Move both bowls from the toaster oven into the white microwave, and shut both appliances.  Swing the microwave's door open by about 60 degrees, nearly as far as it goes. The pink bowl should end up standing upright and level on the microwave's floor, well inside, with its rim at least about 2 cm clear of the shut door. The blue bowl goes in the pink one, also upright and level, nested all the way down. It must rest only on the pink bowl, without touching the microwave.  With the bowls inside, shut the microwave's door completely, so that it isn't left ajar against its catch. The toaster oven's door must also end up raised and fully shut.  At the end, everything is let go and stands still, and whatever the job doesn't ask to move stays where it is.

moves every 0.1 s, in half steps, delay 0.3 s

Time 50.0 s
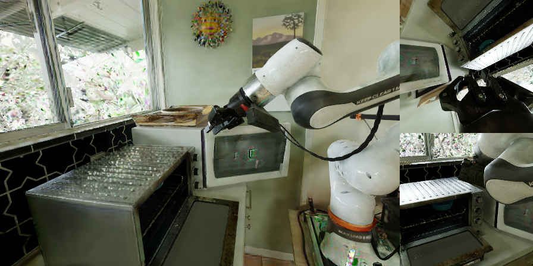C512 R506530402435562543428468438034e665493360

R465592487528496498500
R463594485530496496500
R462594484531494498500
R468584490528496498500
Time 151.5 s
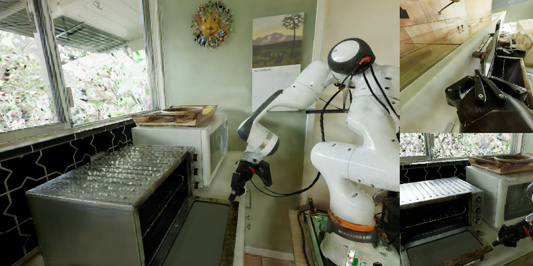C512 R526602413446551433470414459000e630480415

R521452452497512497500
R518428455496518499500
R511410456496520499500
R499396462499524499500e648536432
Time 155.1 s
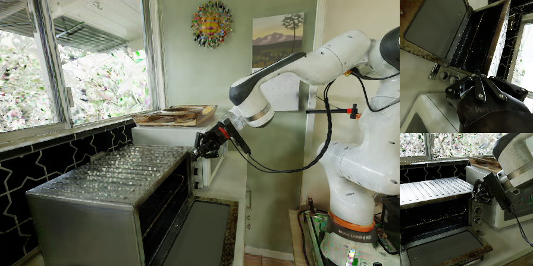C512 R490559413425560473444420480000e638476395

R504494499
R503494497
R503496497
hold
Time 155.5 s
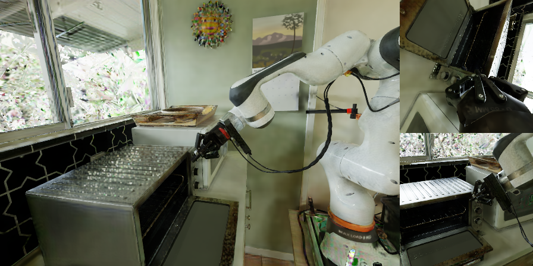C512 R490559414425560473443420479000e638476395

hold
hold
hold
hold
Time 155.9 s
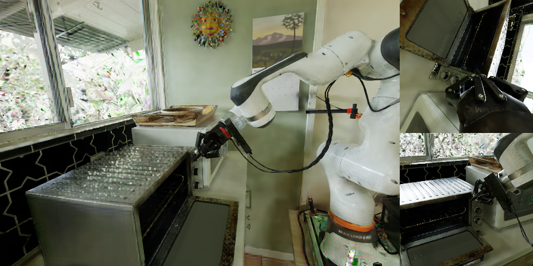C512 R491558414425560472444420479000e639477396

R527506510
R553512521
R553512521
R569510522
R580510523
R592512526
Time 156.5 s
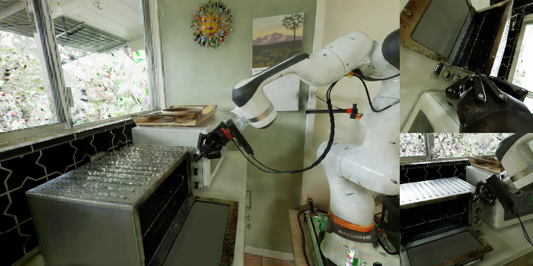C512 R494560415425561473443420479000e641477395

R577508520
R578518514497490503500
R578532508496482504500
R582546510497478506500
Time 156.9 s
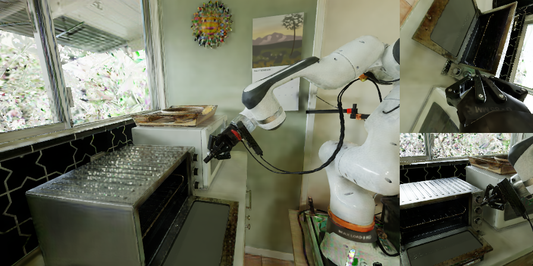C512 R504563420425561473443421479000e650480393

R562536509500482506500e517508478
R551546501498474507500e494496497
R541556491498464507500
R533556493498466507500
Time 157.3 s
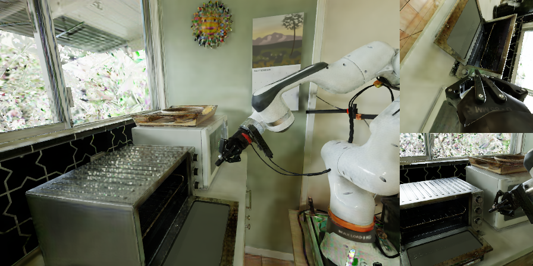C512 R515568421427559467445420478000e656483391

R531570495500462506500
R528578495500458506500
R520566500501464504500
R521572507501462504500
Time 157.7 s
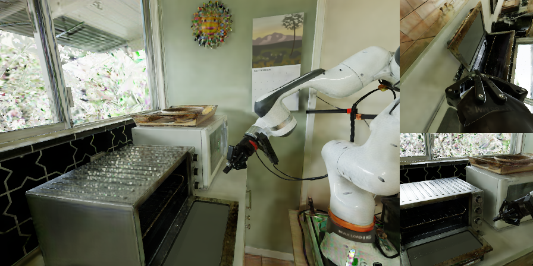C512 R522575418430555455452417472000e656484394

R524576507500456506500
R520564512501464504500e359462533
R513570513503468503500
R505572511506472503500
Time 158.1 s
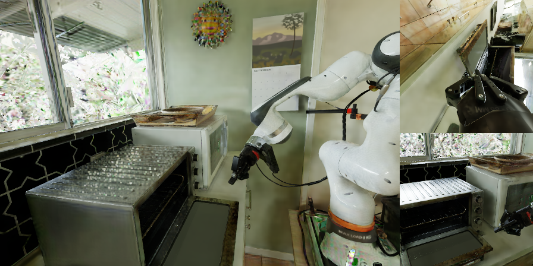C512 R527585414438551441461414467000e648481401

R493574507506480503500
R484578507507488502500
R476568504508494500500
R473560504510496499500
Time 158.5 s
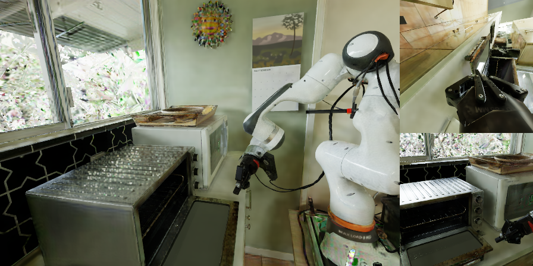C512 R531595412447548430469412463000e632478406

R469544502511496500500e338500431
R467530501510498502500
R465518498508498503500
R462506492507500504500
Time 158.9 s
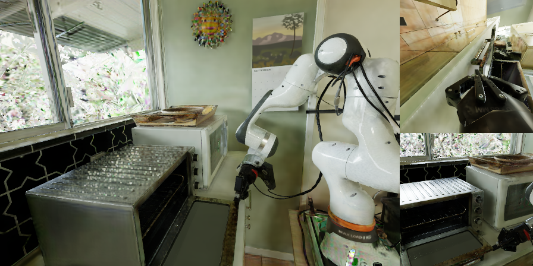C512 R529604408449548428469412463000e611475404

R458500488506502506500e485500490
R456498487506502506500
R459498489504504507500
R462494489504504507500
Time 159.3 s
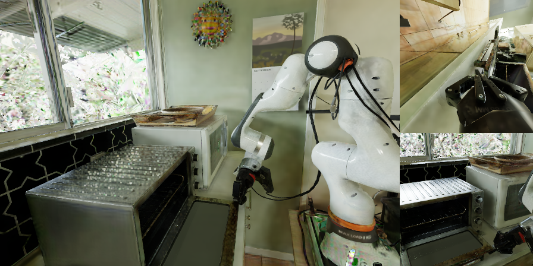C512 R527607405452550428469414461000e601476399

R470486495503506506500
R475478500503510506500
R477460497501512507500
R482444495498514507500
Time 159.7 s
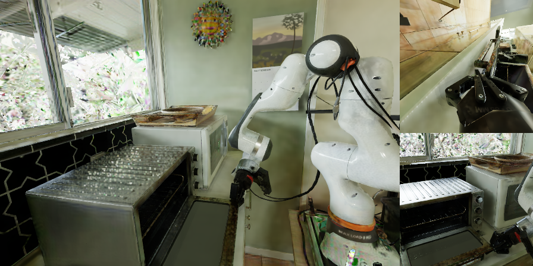C512 R524608403452552429469414459000e601476398

R483430494497516508500
R485420493497518511500
R485430493496514513500
R485444493496508513500
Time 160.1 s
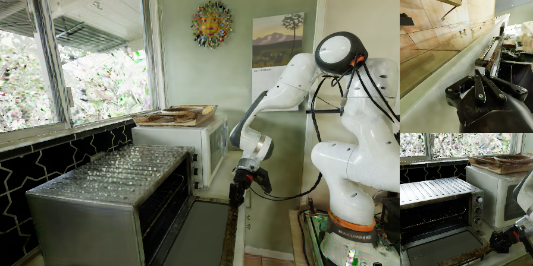C512 R524608404451556433465417457000e610475402

R486460491496504510500
R490476490
R490484490
R492486491
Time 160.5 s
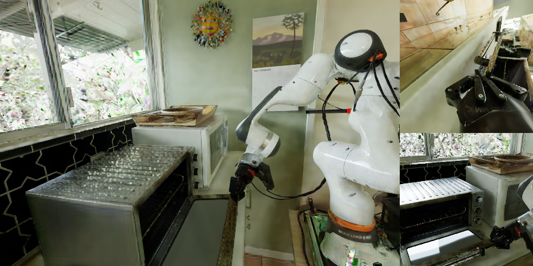C512 R523601404445553435465415460000e626477407

R493486490
R493488490
R493490490
R495490489
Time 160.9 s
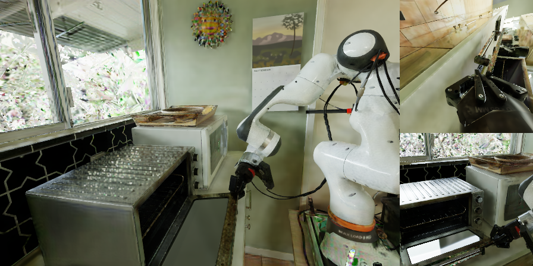C512 R523600404445552435466415460000e628477407

R495490489
R495490489
R495490489
R495490489
R495492489
R495492489
R495492489
R495492489
R492474489499504501500
R489458486500508500500
R486438486500514500500
R482426484500516503500
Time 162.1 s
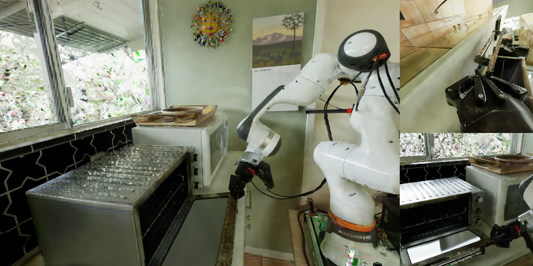C512 R522599404444553436465415460000e629477406

R476412484499518504500
R472406480497518506500
R466402480497518506500
R458394480497516508500
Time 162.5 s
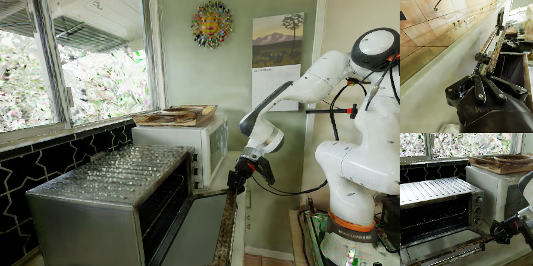C512 R521594405441556442459417461000e637478404

R445386481497514511500e559516468
R437382481497514511500e544512471
R500500500500500500500
R500500500500500500500
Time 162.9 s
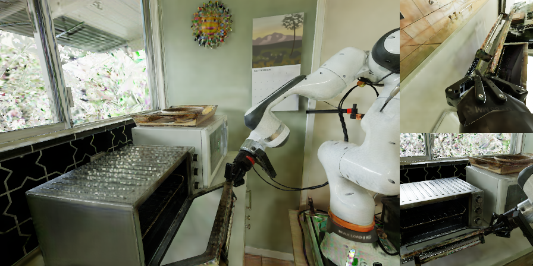C512 R518587408437560451452420465000e645479399

R511520495
R509518494
R507516496
R506514494e491500511
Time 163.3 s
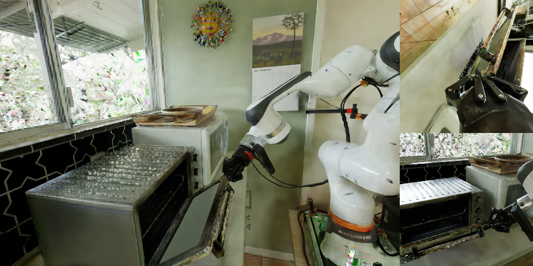C512 R517583409435560454451420465000e648480397

R506514494e491500511
R506512492496494504500
R504510490494494508500
R503504486491494511500
R500500486488496514500
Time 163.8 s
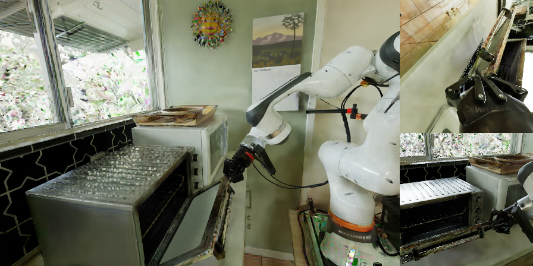C512 R517584408435560453451420466000e648480398

R496496484488496517500
R495492483487496518500
R492490483487496518500
R489486483486496520500e490500518
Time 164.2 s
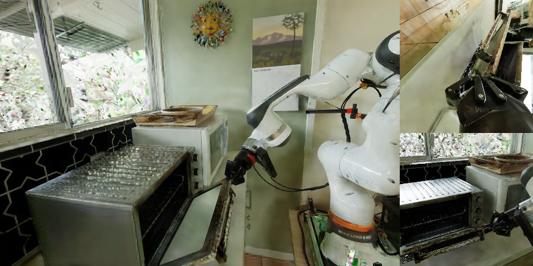C512 R519586408434556450455417467000e648481400

R486484483486496520500e486498517
R485482481486496520500
R483482483486496520500
R479482484486496517500
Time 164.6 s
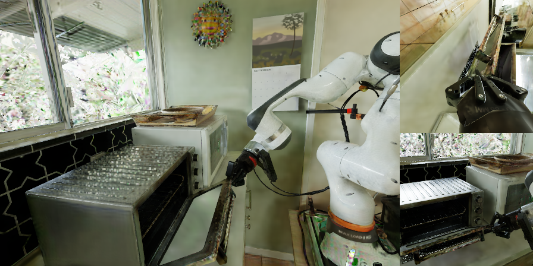C512 R519585407430548447461412472000e648482403

R479482484486496517500
R478484488487496518500
R473484492490498515500
R470484498493498510500
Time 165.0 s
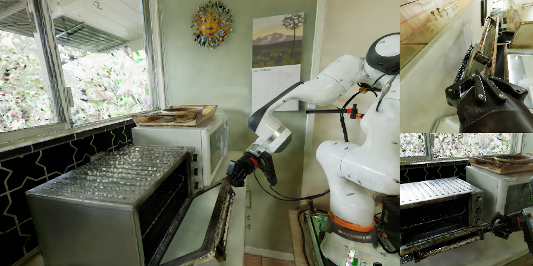C512 R518583405427538444469407478000e648483406

R467480501497498506500e462486504
R465478504e462484498
R463478505
R462480506
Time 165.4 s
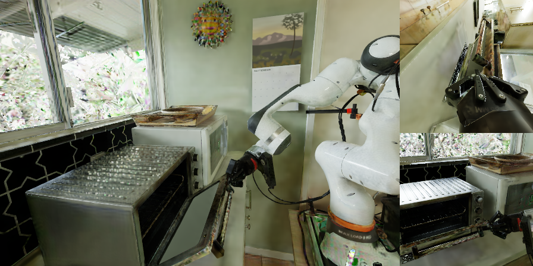C512 R517580404425529441476404483000e648483408

R462482509
R460484511502502493500
R462486512502504493500
R460486513503506492500
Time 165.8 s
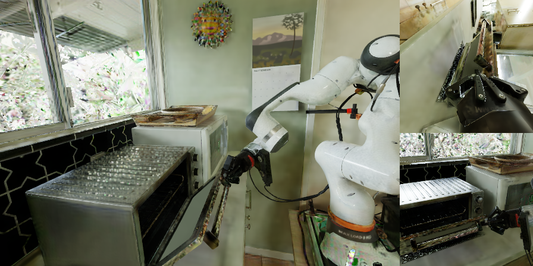C512 R513576404424527440479404483000e647483408

R467494515503506492500
R474502519503506492500
R480506522502506493500
R484510527502508493500
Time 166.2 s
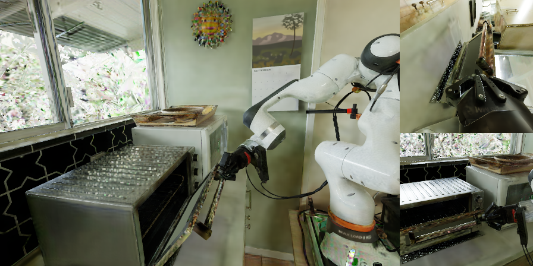C512 R510573403425527440479404482000e646482408

R484508527502508493500
R485508528502508493500
R487508524501506496500
R490506515501504496500
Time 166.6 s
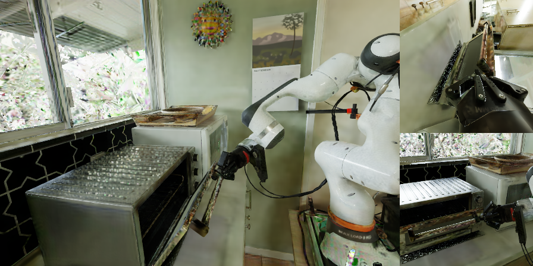C512 R509572403425528440478404482000e645482408

R494506506
R497504503
hold
hold
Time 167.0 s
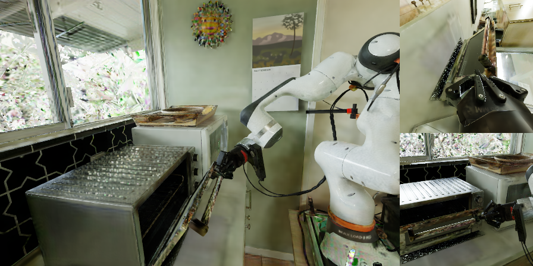C512 R507573406424530442476405482000e643481408

R503496500
R501496499
R501496499
R501496499
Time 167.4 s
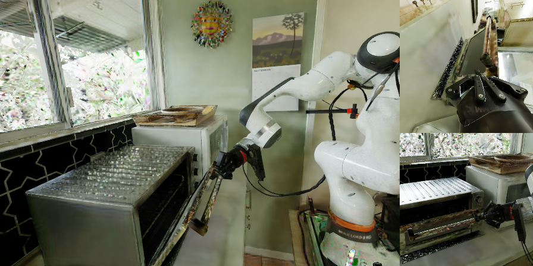C512 R507573406425531442475405482000e642481408

R501496499
R501496499
R501496499
R493490501500504500500
R483484505501510499500
R473480507504512496500
R469478508503514494500
R466478511503514494500
R463480511503514494500
R462484512503514494500
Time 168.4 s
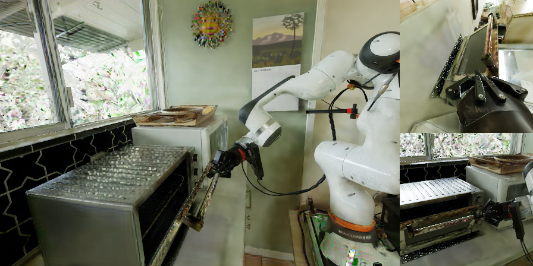C512 R504572407422532446473405482000e642481407

R460486511504512493500
R464492509503510494500
R466496508503510494500
R469502511503508494500
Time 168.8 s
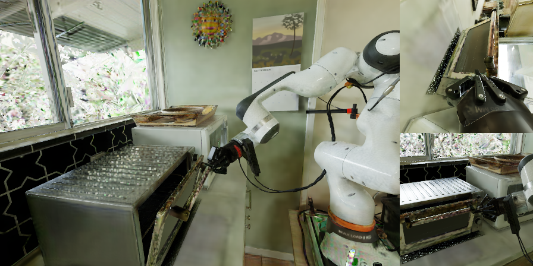C512 R499568408419535452469406483000e642480407

R470506509503508494500
R476508510503506494500
R477510508504504496500
R477510508504502496500
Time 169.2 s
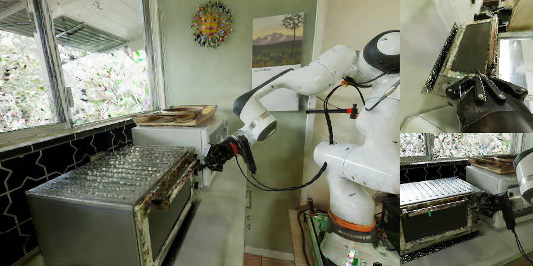C512 R495566409417536457467407485000e641480407

R477512508
R476512510
R480512508
R486512508
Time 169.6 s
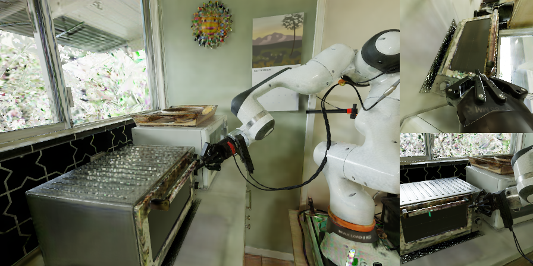C512 R492565410417537458466407486000e638479407

R490512507
R491512506
R493512504
R493512504
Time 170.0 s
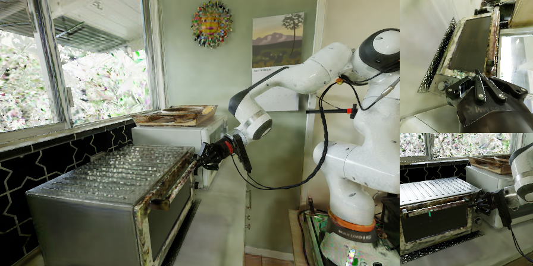C512 R491565410417537459466407485000e636478406

R494510506
R496508504
R497504503
hold
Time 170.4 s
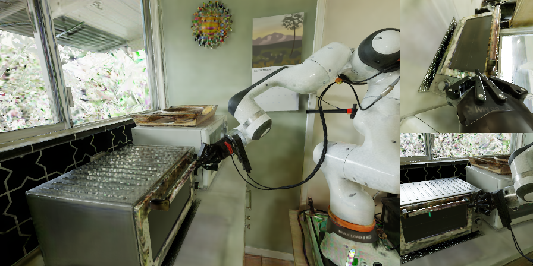C512 R490566410417538459465408485000e635478406

hold
hold
hold
R497498503
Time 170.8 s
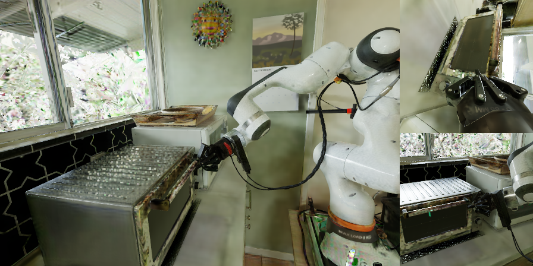C512 R490567410417539459464408484000e634478406

R497498503
R497498503
R497498503
R497498503
R497498503
R497500503
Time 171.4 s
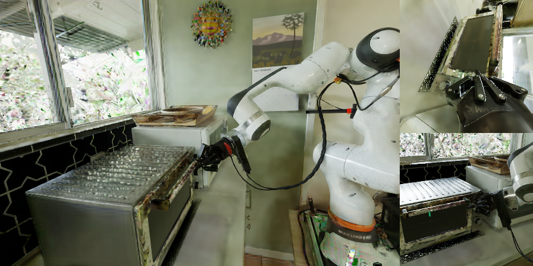C512 R490567410417539459465408484000e634478406

R494504503
R491506503
R489510503
R489510503
R489510503
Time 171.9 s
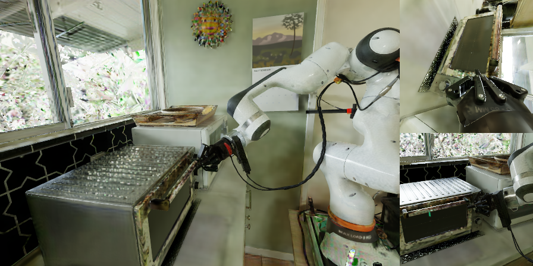C512 R490567410417538459465408484000e634478406

R490510504
R490510504
R490510504
R489510503
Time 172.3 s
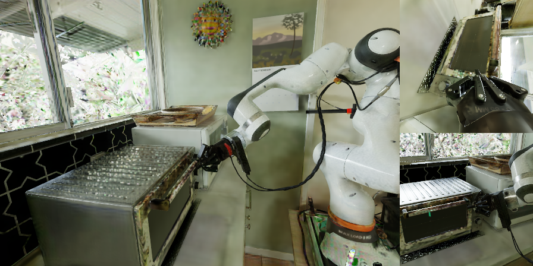C512 R490567410417537458467407484000e634478406

R490510504
R490510504
R489510503
R489510503
R490510504
R490510504
R489510503
R513504510
R534498518
R558492525
R582484530
R602470519499500499523
R613460505497498500523
R595462489496498501520
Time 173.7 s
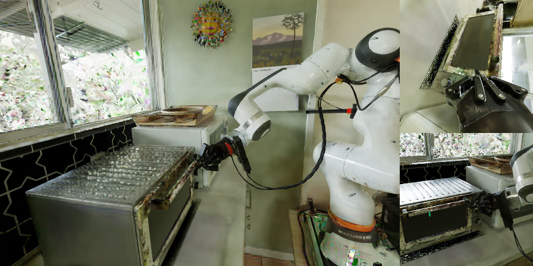C512 R492567414417539460465408483000e636478405

R591460479496498501540
R585464473496496501540
R581468474497496500540
R575472477500496500537
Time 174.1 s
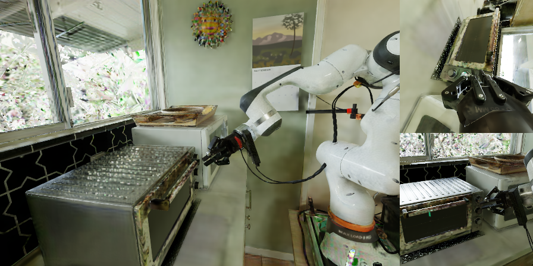C512 R503563420417539461464408483022e648481402

R567478477500496500528e572534428
R553488474500496497519e553526440
R546494475500498497531
R541498474501498496522
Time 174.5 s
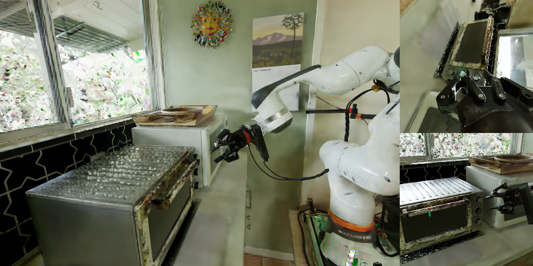C512 R511558421416538460466407484053e658485396

R540498475501498496521
R541498477501496496513
R543496478
R541496479e533522445
